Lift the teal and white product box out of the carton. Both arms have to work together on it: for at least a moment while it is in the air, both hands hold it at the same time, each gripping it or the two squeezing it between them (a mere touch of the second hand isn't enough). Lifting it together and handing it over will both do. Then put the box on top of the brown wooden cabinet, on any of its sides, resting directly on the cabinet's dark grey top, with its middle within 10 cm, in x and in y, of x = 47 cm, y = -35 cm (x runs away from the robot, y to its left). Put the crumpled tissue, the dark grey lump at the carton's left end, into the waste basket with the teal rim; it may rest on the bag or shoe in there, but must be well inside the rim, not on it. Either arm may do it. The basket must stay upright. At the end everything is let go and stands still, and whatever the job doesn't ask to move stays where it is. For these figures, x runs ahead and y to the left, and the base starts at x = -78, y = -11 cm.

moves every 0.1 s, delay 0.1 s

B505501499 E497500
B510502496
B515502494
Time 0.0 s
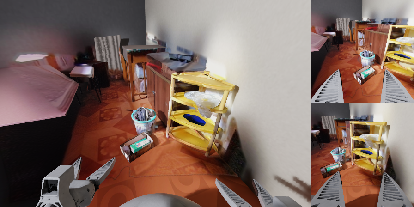C530 R571617315500538592600499501118e552543164 L445610331500534594600498500119e443560166 E500530

B519503494
B521504492
B522504492
B522505492
B523505492
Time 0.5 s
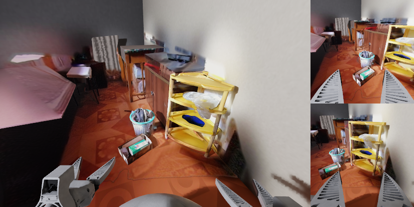C531 R572616309503538592600499497118e547542158 L446608330504534594600498497119e439559165 E500530

B523505492
B523505492
B523505492
B522505492
B522505492
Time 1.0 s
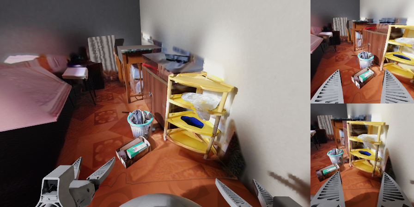C530 R571622313502538592600499498118e549548161 L445614331503534594600498498119e440565166 E500530

B522505493
B522505493
B522505492
B523505492
B523505492
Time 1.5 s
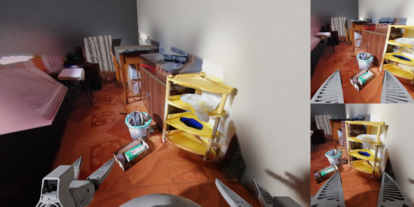C529 R571616315501538592600499499118e549543163 L445609333502534594600498499119e441559167 E500530

B523505492
B522505492
B522505492
B522505492
B522505492
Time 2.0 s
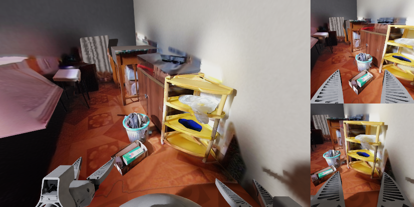C530 R574618311503538592600499498118e550544160 L448611331503534594600498497119e442561166 E500530

B522505492
B522505492
B522506492
B522506492
B522506492
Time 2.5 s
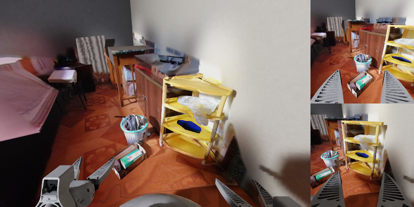C530 R570617315502538592600499499118e548543163 L444609333502534594600498498119e439560168 E500530

B523505493
B523505493
B523505492
B522505492
B522505492
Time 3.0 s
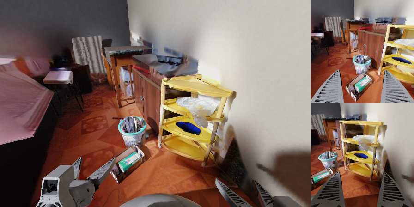C529 R570615313501538592600499499118e548542161 L444608331502534594600498499119e440558165 E500530

B522505492
B522505492
B522505492
B522506492
B522506492
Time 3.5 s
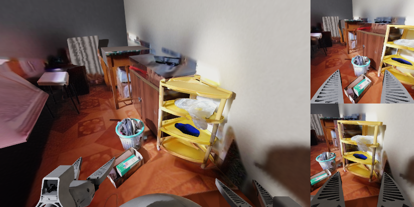C530 R571617312502538592600499498118e548543160 L446609331503534594600498497119e440560166 E500530

B522506492
B522505493
B522505493
B522505492
B522505492
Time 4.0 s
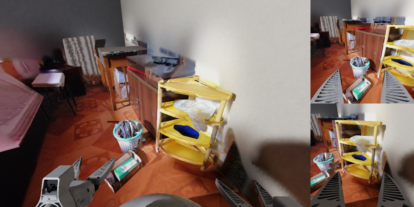C530 R568615316502538592600499498118e546541164 L442607334503534594600498498119e437558169 E500530

B522505492
B522505492
B523505492
B523505492
B523505492
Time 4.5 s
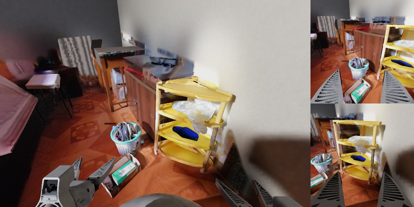C530 R571618314502538592600499499118e549544162 L445610332502534594600498498119e441561166 E500530

B522504492
B522504492
B522504492
B522504493
B522504492
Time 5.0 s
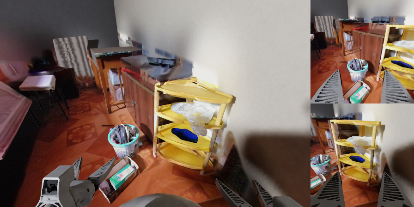C530 R572616314501538592600499499118e550542162 L446609332502534594600498499119e441559167 E500530

B523504492
B523503492
B523503492
B523503492
B522502492
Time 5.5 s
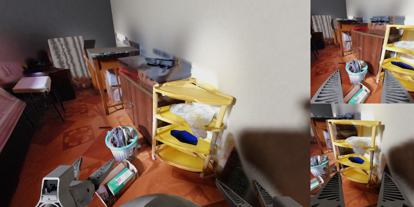C530 R571619311502538592600499498118e549545160 L445611330503534594600498498119e440562165 E500530

B522502492
B522502493
B523501493
B523501492
B523501492
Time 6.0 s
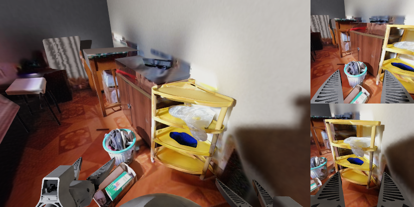C530 R569615313502538592600499498118e547541162 L444608332503534594600498498119e438558167 E500530

B523501492
B523501492
B523501492
B523501492
B523502492
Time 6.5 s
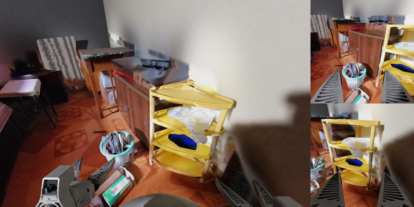C530 R573618311502538592600499499118e552545159 L447611329502534594600498498119e443561163 E500530

B523502493
B523502492
B523501492
B523501492
B523501492
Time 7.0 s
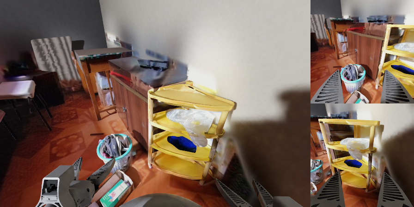C530 R570616315502538592600499498118e548543163 L444609333503534594600498498119e439560168 E500530

B523501492
B518501495
B513500497
B508499499
B505499499
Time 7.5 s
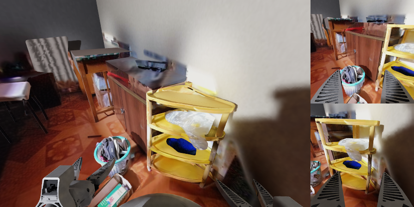C530 R570617315501538592600499500118e550543162 L444609332501534594600498499119e441560166 E502531

hold
hold
E574556
E574556
E530522
